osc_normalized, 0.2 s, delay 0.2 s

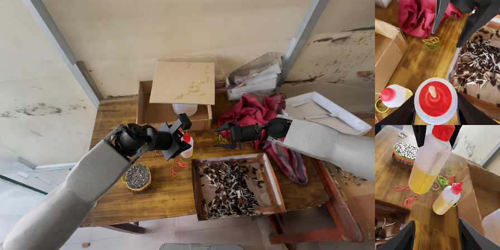R 497 -29 161, 2 93 -36, 91 13 40, 49. L 463 80 198, 34 -63 -70, -89 -46 -1, 43. Base. Head 0 57. Camera 161 60 755, 56 2 -83, 1 -100 -2

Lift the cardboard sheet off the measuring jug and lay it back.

[0.144, -0.058, 0.074, 0.012, -0.243, 0.001, -0.11, 0.102, 0.027, 0.029, 0.031, -0.017, 0.194, 0.29, 0.000, 0.000, 0.000, 0.000, 0.000]
